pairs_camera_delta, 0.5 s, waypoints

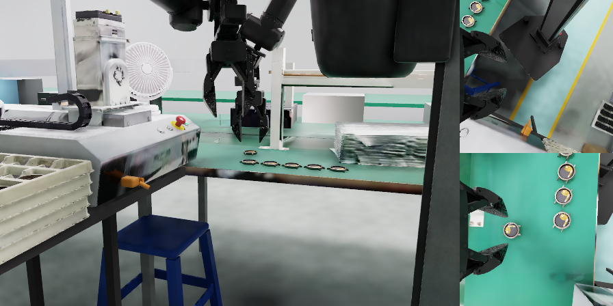R 66 -41 1320, 0 98 20, -97 -5 24, 59. L 0 -88 923, 4 100 -6, -99 3 -16, 59. Camera 277, 0 -98 -21

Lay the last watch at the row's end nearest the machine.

R: position x=+0 y=+33 z=+9 rotation rx=+0.1 ry=-0.1 rz=-0.1 grip=+1 | L: position x=+0 y=+0 z=+0 grip=+1
